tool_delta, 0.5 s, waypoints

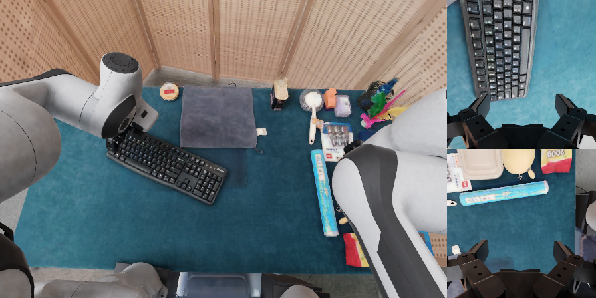R 284 562 142, -2 100 -3, -14 -3 -99, 85. L -310 702 323, -31 95 -9, -35 -20 -91, 85. Camera 872, 0 93 38, 100 0 0

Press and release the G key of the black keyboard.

L500498500500500500501
